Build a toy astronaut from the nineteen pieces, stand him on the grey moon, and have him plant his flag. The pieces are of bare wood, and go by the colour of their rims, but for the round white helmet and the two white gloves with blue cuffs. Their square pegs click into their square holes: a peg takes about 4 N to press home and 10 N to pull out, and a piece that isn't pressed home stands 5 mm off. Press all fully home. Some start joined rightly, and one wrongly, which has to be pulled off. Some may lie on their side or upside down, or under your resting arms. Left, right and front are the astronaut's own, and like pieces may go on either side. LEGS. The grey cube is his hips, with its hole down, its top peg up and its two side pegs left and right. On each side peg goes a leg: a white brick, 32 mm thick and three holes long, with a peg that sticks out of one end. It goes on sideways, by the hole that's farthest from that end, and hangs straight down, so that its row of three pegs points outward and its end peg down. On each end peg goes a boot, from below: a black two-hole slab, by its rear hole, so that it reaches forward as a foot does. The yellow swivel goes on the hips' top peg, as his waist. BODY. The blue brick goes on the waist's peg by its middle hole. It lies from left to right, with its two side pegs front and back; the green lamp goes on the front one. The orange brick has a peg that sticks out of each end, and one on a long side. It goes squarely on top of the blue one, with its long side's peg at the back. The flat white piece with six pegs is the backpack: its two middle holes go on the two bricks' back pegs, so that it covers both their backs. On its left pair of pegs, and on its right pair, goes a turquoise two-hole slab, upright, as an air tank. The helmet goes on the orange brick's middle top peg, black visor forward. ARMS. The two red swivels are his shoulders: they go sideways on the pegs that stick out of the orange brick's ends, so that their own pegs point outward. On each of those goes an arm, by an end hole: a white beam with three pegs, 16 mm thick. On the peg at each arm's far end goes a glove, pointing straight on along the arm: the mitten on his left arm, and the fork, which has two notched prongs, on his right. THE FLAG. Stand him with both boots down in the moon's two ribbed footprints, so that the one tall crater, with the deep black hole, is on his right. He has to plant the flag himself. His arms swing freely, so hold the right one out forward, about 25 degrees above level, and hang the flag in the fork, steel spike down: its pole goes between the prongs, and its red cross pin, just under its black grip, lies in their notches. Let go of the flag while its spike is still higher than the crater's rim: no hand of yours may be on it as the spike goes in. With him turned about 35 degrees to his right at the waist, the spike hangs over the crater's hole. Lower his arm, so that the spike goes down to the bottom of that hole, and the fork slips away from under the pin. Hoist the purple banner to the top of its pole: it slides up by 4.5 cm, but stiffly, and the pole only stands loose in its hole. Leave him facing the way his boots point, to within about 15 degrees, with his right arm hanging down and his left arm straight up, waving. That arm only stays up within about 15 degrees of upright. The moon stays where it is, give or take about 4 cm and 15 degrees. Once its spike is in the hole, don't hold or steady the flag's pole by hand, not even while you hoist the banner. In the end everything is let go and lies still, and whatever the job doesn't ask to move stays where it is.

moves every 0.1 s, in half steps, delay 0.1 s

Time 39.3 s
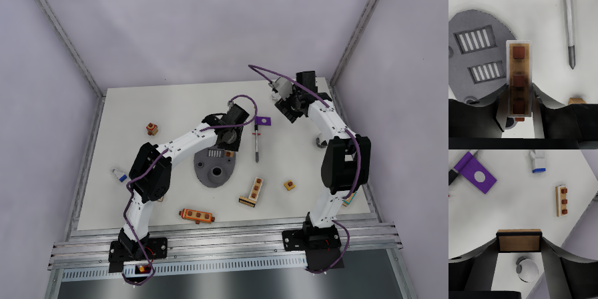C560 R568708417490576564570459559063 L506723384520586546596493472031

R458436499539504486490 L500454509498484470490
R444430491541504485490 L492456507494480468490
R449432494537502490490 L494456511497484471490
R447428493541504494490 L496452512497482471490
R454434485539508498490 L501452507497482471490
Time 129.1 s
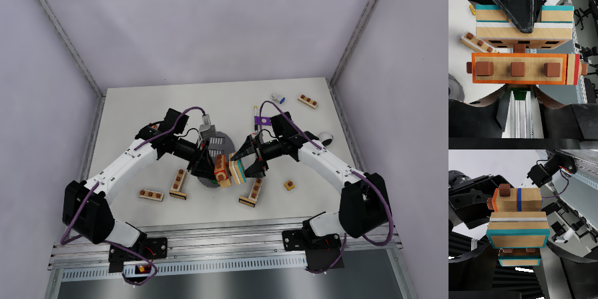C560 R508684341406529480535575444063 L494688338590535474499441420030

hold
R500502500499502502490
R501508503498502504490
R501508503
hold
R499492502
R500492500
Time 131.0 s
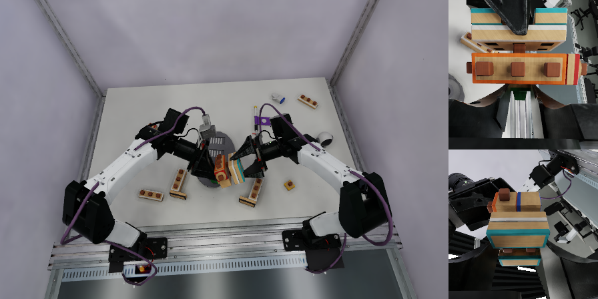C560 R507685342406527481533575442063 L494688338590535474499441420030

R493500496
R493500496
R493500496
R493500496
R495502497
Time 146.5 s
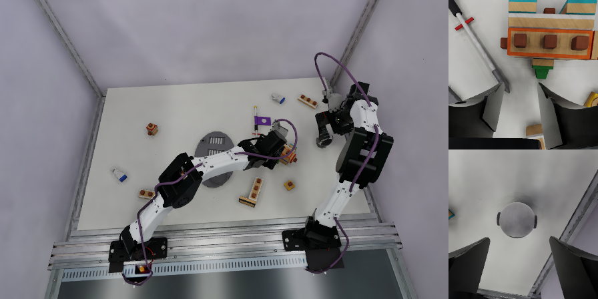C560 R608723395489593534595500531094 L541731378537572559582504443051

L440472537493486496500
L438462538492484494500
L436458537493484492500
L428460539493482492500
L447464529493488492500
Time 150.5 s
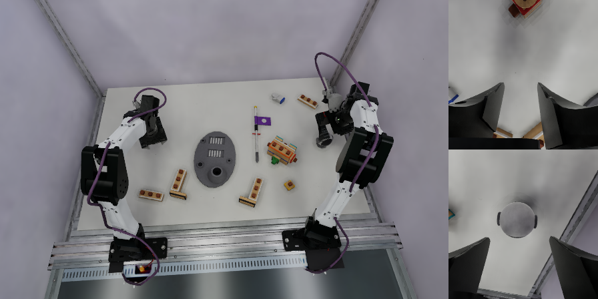C560 R608723395488593534595501531094 L428728391482590538593503537051

L454490458491480486500
L457490453494478486500
L461492448492478485500
L452494437490474484500
L460492450494478486500
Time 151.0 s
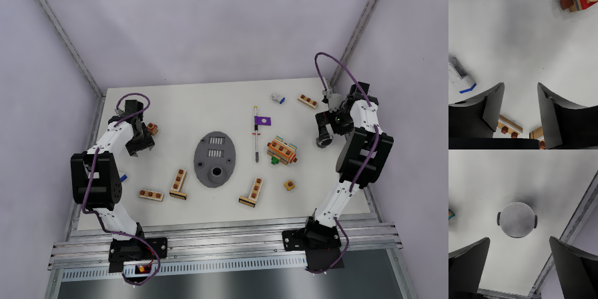C560 R608723395488593534595501531094 L416728383478593531586504551051

L465494446494478486500
L469496441493478483500
L464496434491474482500
L469494443493476483500
L480494451494480486500
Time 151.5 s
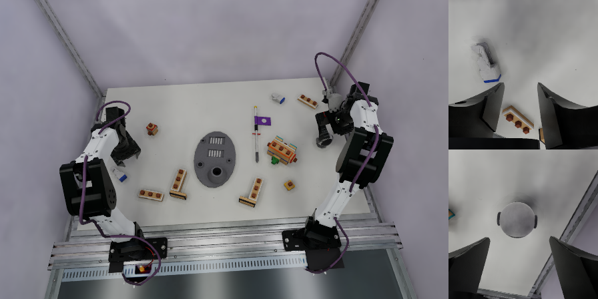C560 R608723395488593534595501531094 L404728372476594523576504564051

L494496459496486487500
L495498461497486485500
L496496464498486486500
L498496470498488486500
L503494477499490488500
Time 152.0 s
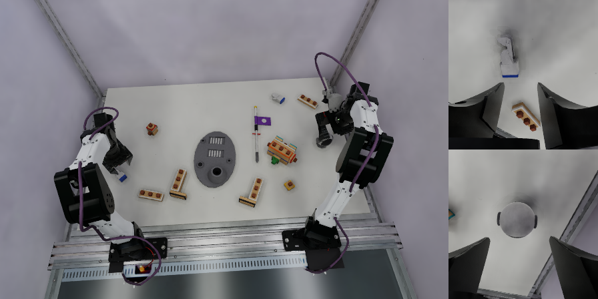C560 R608723395488593534595501531094 L399728365475595518569504572051

L506494480499492488500
L506496480499492488500
L505496478499492488500
L504496479499492488500
L508494484499494488500
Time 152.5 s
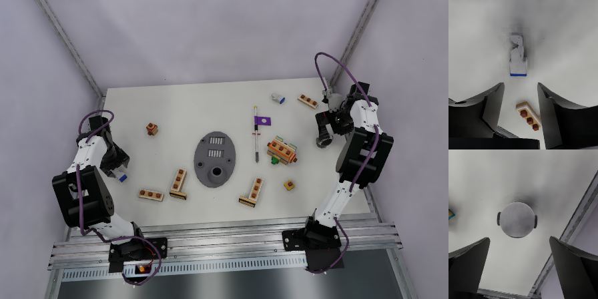C560 R608723395488593534595501531094 L397728362475595516566504575051

L512494490499496488500
L514494494499498488500
L514494494502498488500
L513494496502498488500
L513494496501498489500
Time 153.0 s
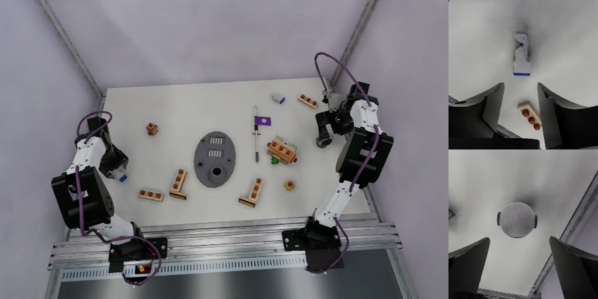C560 R608723395488593534595501531094 L396728361476596516565504576051

L513496497500500491500
L512496499501500494500
L506496501
L503496504
L498496504
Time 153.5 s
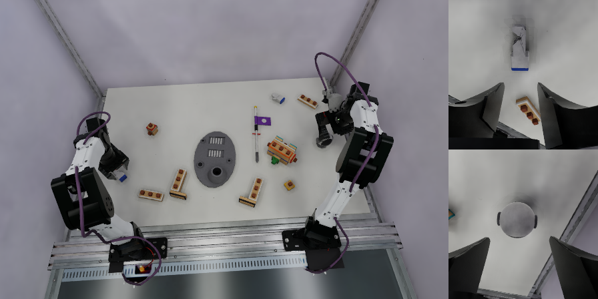C560 R608723395488593534595501531094 L398728360480597515565501576051

L498498504
L496498503
L496498503
L496498503
L498498504
L496498503
L496498503
L496498503
R497512505493508492500 L488508510504502502506
R493524510485518485500 L481518515505504503506
R492538516484518483500 L477534518505504503505
R491548522487514486500 L481546519504504502500
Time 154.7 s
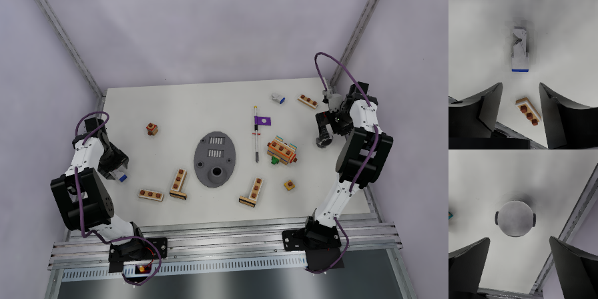C560 R608724395492594532596499527094 L397728361479596517564500577056

R496544525491510491500 L489552512
R504538522497508494500 L494556503496504498500
R505530521498506495500 L498554499495504497500
R502528519500504496500 L499548497495504497500
R499530515 L502548496495504497500
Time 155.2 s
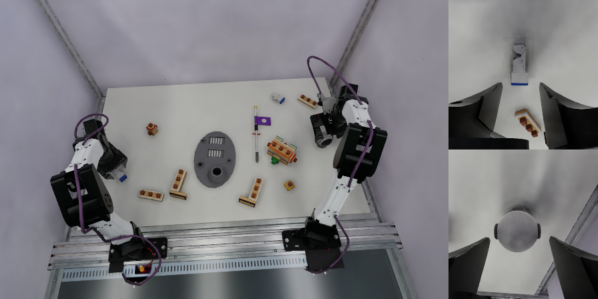C560 R607730397496596527597497523094 L394732364478596519564499577057

R498534512 L501548494495504497500
R495534509 L502544492495504497500
R494540503492500498500 L501544494493504496500
R491540500492500498500 L503542495493504496500
R491536500492500498500 L504540493493504496500
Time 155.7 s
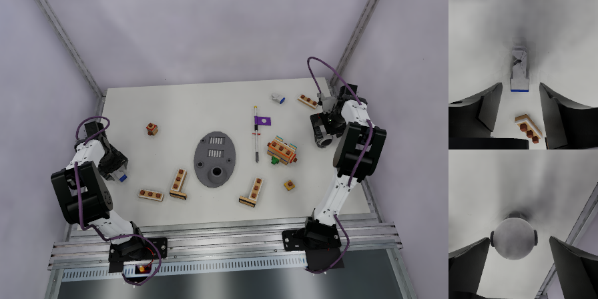C560 R607732399497596529597496522094 L393736364478596519564499577057

R491528500495500497500 L505534491496504495500
R493524501495500497500 L505530491496504495500
R494524499494500499500 L506528489496504495500
R494522499494500499500 L506526492495504497500
R494522499494500499500 L506526492495504497500
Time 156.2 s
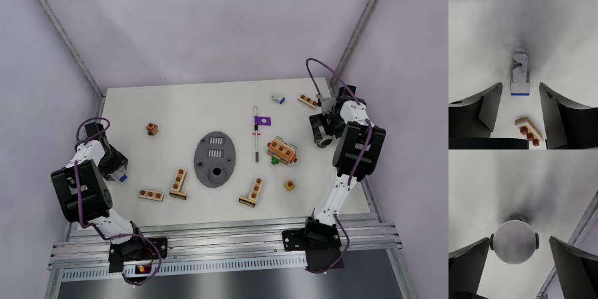C560 R607733399497596528597496523094 L393737364478596519564499577057

R494520499494500499500 L506524492495504497500
R496512500 L505516494
R499504502 L504508497
hold
R502496501
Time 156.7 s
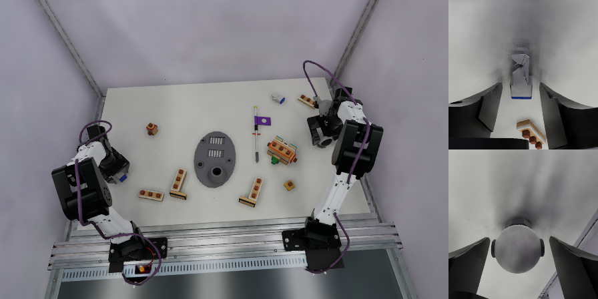C560 R606736398498597525597496523094 L394740362480597517565500576057

R502496501
hold
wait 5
R501498503501500498460 L500500500498500499460
R501498503501500498460 L500500500498500499460
R501498503501500498460 L500500500498500499460
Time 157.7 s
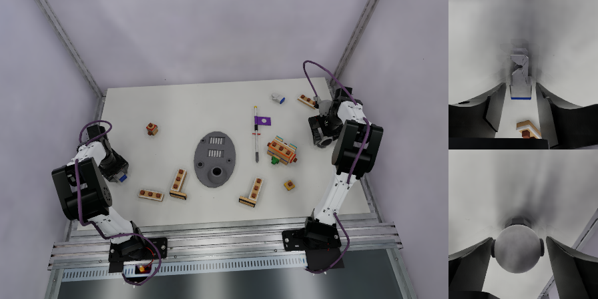C560 R606736398498597525597496523075 L394740363480596517565500576038

R501498503502500501460 L500498500500500500471
R501498503502500501460 L500498500500500500471
R499498502502500501460 L500498500500500500471
hold
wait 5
R497476492497500501490 L504478493496500498490
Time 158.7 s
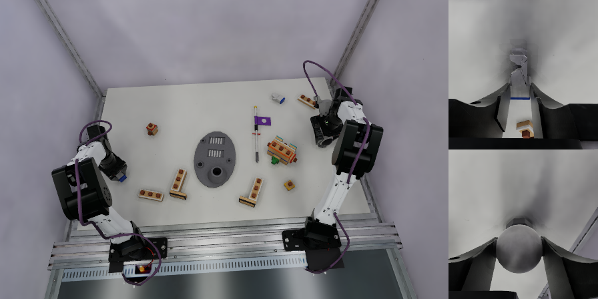C560 R606736399498597526597496523066 L394740363480596517565500576029

R495456484492502503490 L506456485493500496490
R493432483494510503490 L504432493496500498490
R494412490497520501490 L496414512505500503490
R469414482497530501490 L494428515510500503490
R443420471495536502490 L494448511510498503490
R428426465493536501490 L498468504507498504490
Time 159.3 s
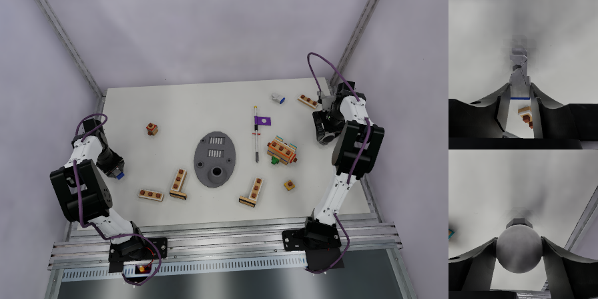C560 R605729398498597523599498514066 L394732362481597514565502576029

R418430462494540499490 L501478503505500503490
R422436460494544499490 L498478508507500504490
R433442459495544497490 L494478508507498504490
R434446454495546497490 L495478509507498504490
R431452451493548496490 L495482509507500504490
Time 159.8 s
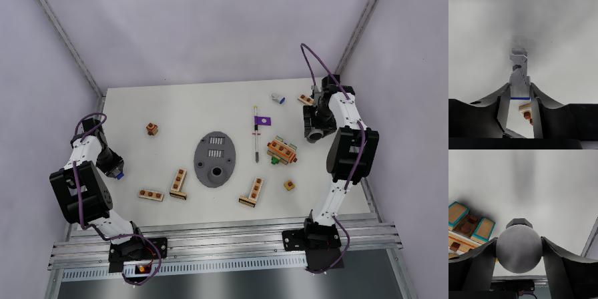C560 R589719394501598522600500494066 L394731362481597514565502576029

R445464454493540496490 L496488507
R442470454494542495490 L496496503
R444474455494546495490
R440476455497552494490
R434476457498554495490
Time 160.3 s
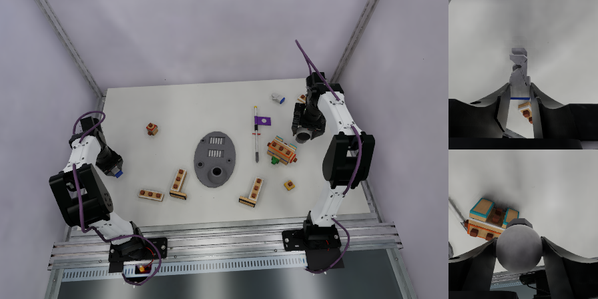C560 R575713390505598520596501472066 L394729362480597517565500576029

R438478459499556493490
R441480463502556492490
R465488468500544491490
R472488476504536493490
R480488483506528492490
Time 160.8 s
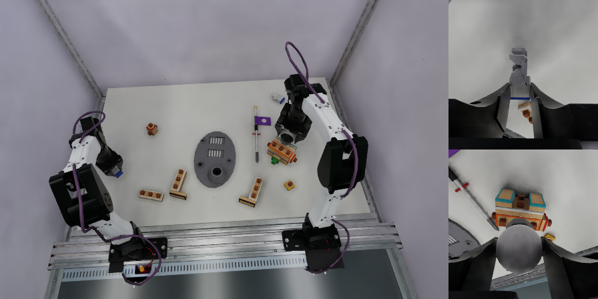C560 R561711387510598520586502449066 L394729362480597517565500576029

R480488487506524492490
R484488487506516492490
R498498486502510492490
R513506484500508491490
R518512482498506490490
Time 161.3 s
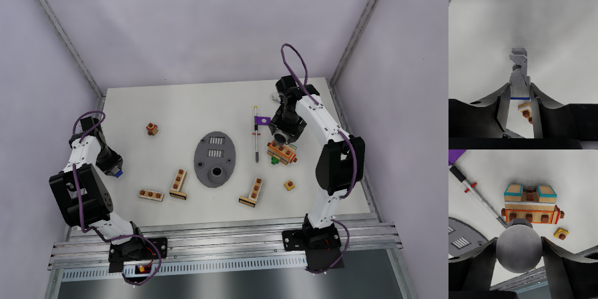C560 R556711386512597520580503440066 L394729362480597517565500576029

R517512484498504490490
R517510489500502491490
R516508490502502492490
R517510489500502491490
R516504490503502490490
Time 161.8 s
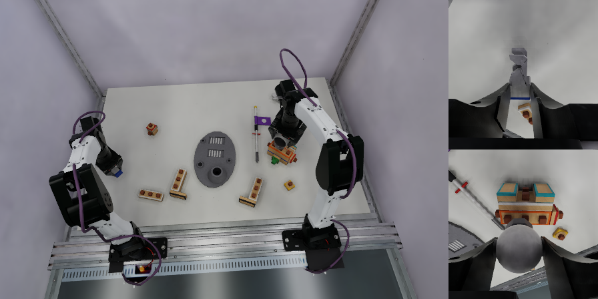C560 R556714384513598517580501439066 L394729363480596517565500576029

R515498492503502490490
R514494494503502490490
R514492494504502493490
R514490494504502493490
R513490493502502492490
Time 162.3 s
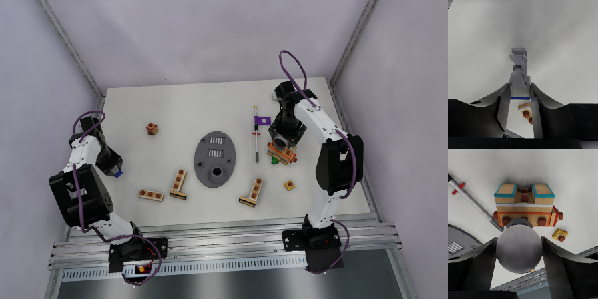C560 R556716384513598517579500439066 L394729363480596517565500576029

R513492493502502492490
R510496494501500494490
R506500492
R502502492
R500502496
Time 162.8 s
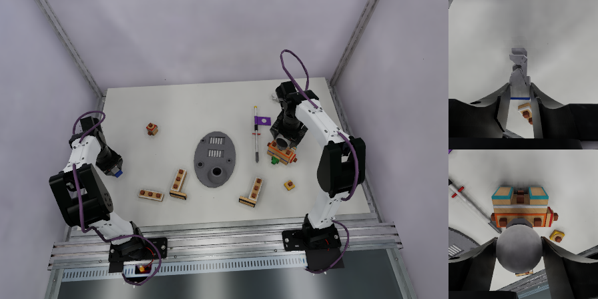C560 R558714384517597520579499438066 L394729363480596517565500576029

R497502496
R497502496
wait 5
R498506499
R499512497
R499512497
R497514501
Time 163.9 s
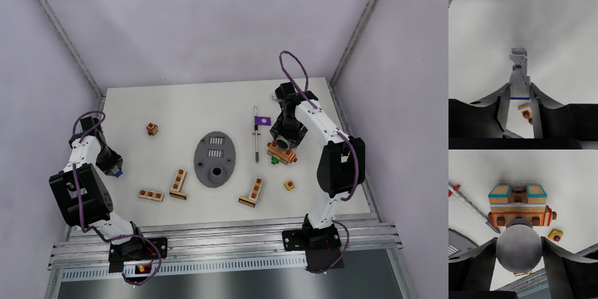C560 R558715382517597518579497439066 L394729363480597517565500576029

R495512509
R494508511
R496504512
R495500513505500503490
R496500512
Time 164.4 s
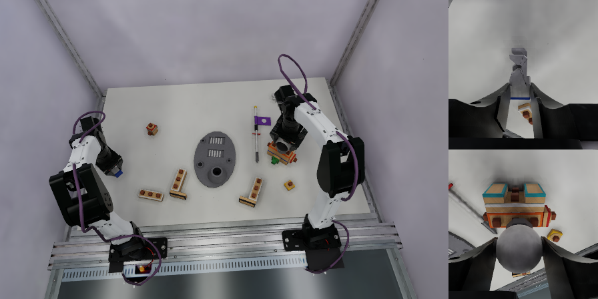C560 R558717381517597516579496439066 L394729363480597517565500576029

R497500510
R496500512
R497500510
R499500506
hold
hold
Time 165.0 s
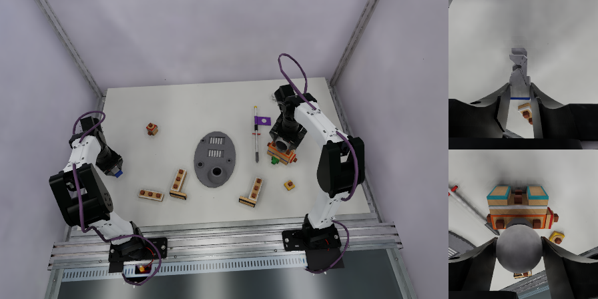C560 R558717382517597518579498439066 L394729363480597517565500576029

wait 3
R499500502
R499500506
R499500506
R499500506
R499500506
R499500506
R499500506
R499500506
R499500506
R500500504
hold
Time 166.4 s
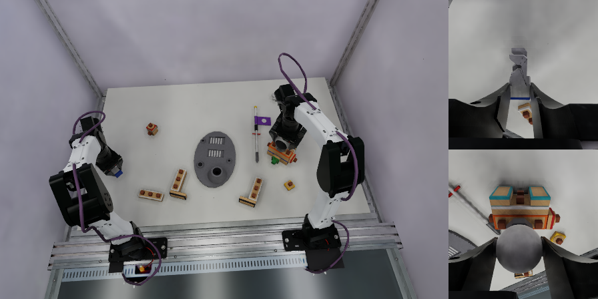C560 R557717383516597519579499439066 L394729363480597517565500576029

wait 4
R503504499
R504506500
R503510499
R502514501
R502514501
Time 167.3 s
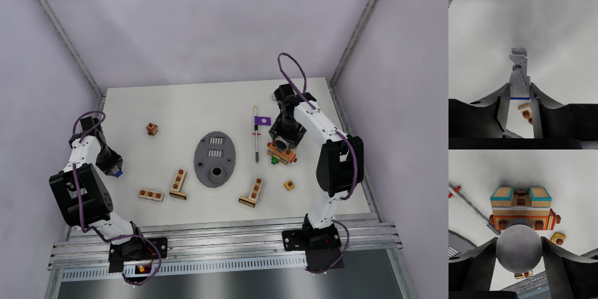C560 R557717383516597519580498439066 L394729363480597517565500576029

R502516501
R503516499
R501514498
R502514496
R502514496
R503514495
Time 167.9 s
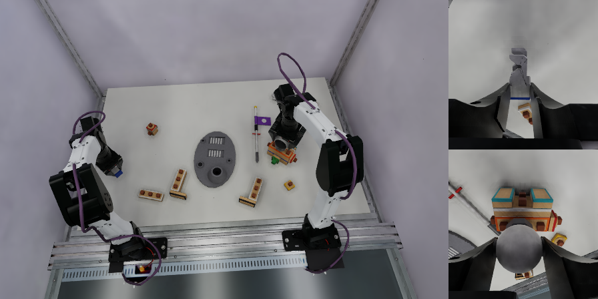C560 R557718384516597519580499440066 L394729363480597517565500576029

R503514495
R503514495
R504514493
R504514493
R504514493
R504514493
R503514495
R503514495
R506512492496498498490
R511510492497496496490
R508510488497504496490
R506510483497514496490
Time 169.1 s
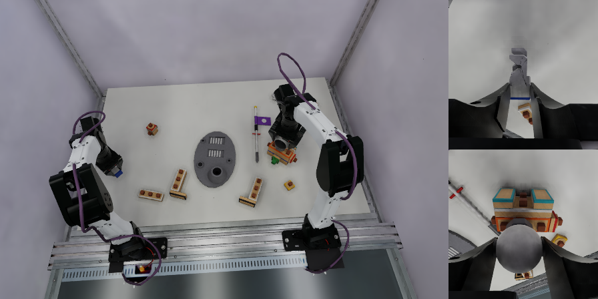C560 R557718384516597520580500440066 L394729363480597517565500576030

R509510487496506495490
R514510489496498495490
R511512488495502497490
R506512485495512497490
R506510488495508497490
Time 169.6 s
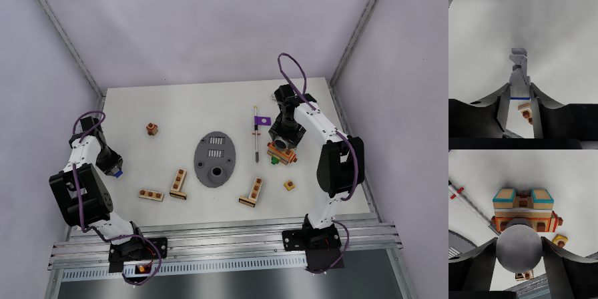C560 R557718384516597521580500440066 L394729363480597517565500576030

R507512490494504495490
R507510490494502495490
R507510490493502496490
R507510490493502496490
R507510490493502496490
R507510490493502496490
R507510490496502495490
R507510490496502495490
R507510490495502497490
R507510490495502497490
R506510492495502497490
R506510492496502495490
R505510494496502495490
R505510494
R505510494
R505510494
R505510494
R505510494
R505510494
R505510494
R505510494
R502492496495502497490
R498474499495502497490
R505468491495502497490
R511464483
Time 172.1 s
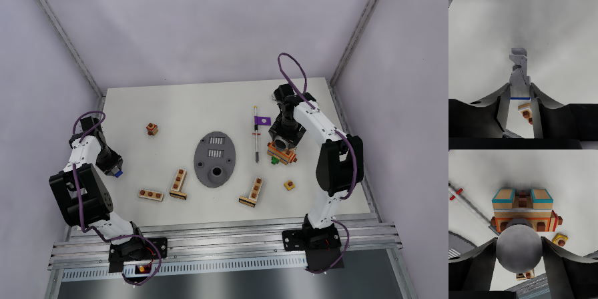C560 R557718384516597519579499438066 L394729363480597517565500576030

R511470483
R508476488
R505482496506500501490
R504480497506498501490
R504486497506498501490
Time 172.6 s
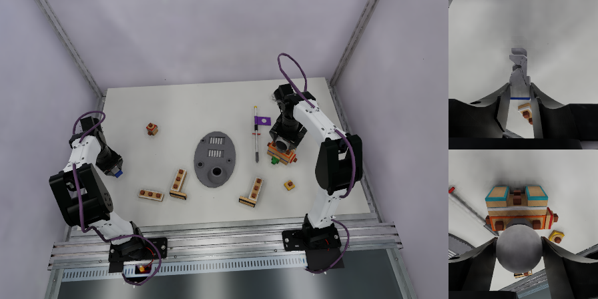C560 R558718383518597515578495438066 L394729363480597517565500576030

R504492497506498501490
R504492497506500501490
R504492497
R504490497
R505490496
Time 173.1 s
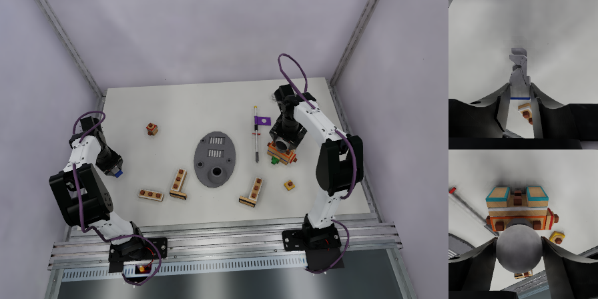C560 R558718383517597517578497438066 L394729363480597517565500576030

R505490496
R505492496
R504490497
R504490497
R504492497
R504492497
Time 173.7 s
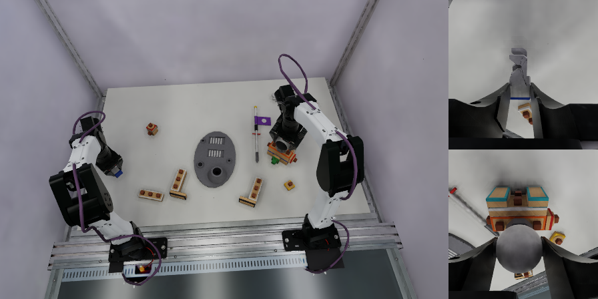C560 R558718383517597518578497438066 L394729363480597517565500576030

R504492497
R504492497
R504492497
R501492498
R501492498
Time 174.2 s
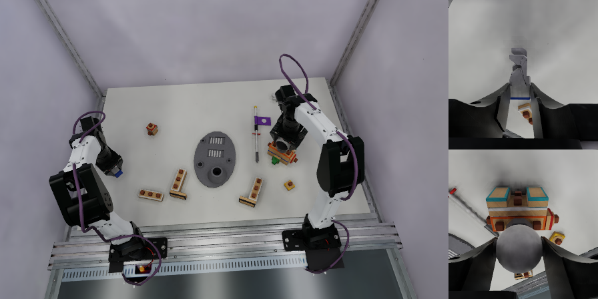C560 R559718382517597517578497437066 L394729363480597517565500576030

R498492499
R497492501
R496494503
R496494507
R494494512506498501490
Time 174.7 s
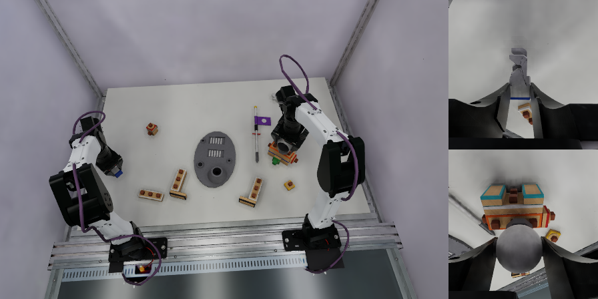C560 R560718380518597515578495438066 L394729363480597517565500576030

R493496514506500501490
R493496514506500501490
R494496511506498501490
R497498510507496499490
R500498509507496499490
R499500506504496500490
R500504504
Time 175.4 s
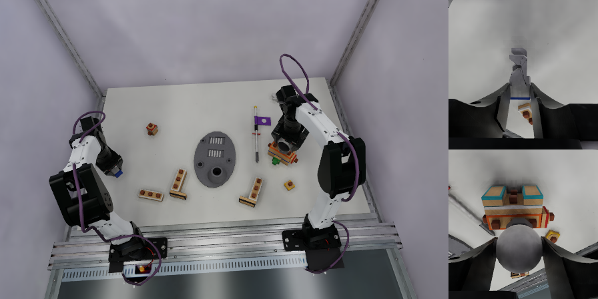C560 R560717381519597517579495438066 L394729363480597517565500576030

R498506504
R498508504
R496506503
R496506503
R497506501
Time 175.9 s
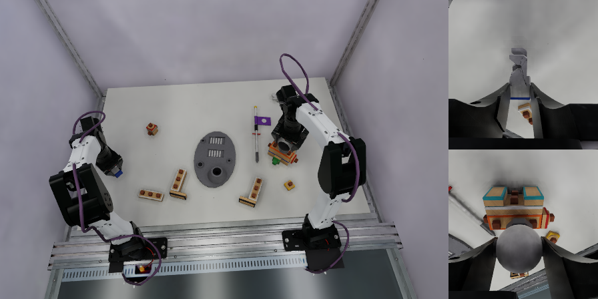C560 R560717381519597518579496439066 L394729363480597517565500576030

R499504502
R500504500
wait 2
R496506503
R492508507
R493512505
R493514505
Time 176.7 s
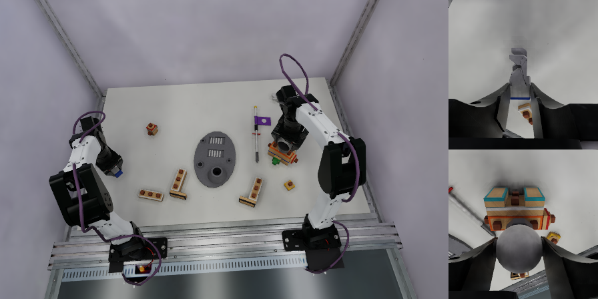C560 R560717382519597518579496439066 L394729363480597517565500576030

R494516503
R494518503
R495518502
R496516500
R496516500
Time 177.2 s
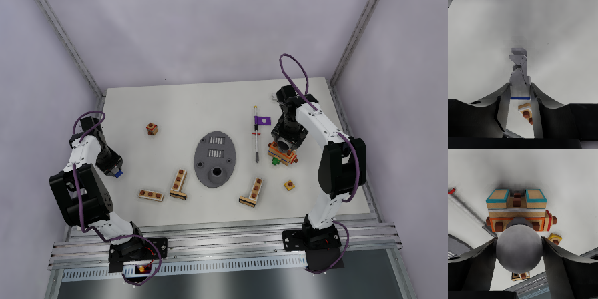C560 R560718382518596519579497439066 L394729363480597517565500576030

R496516500
R496514500
R496514500
R496512498
R496512500
R496512500
R496512498
R496512498
R496512498
R496512500
R496512500
R491512500497496501490
R487510500499492502490
R487510504499500502490
R486512509498510504490
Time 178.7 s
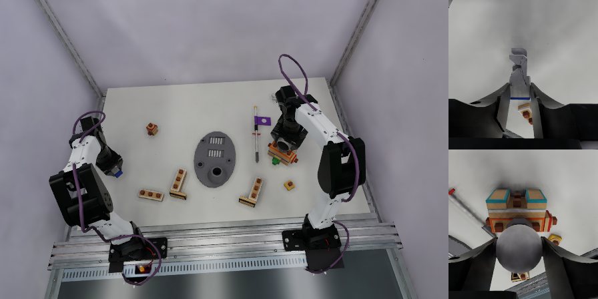C560 R560718382519596520580496440066 L394729363480597517565500576030

R484512505498502504490
R484512501498494504490
R487512504500500504490
R489512508499508506490
R490512506499506506490
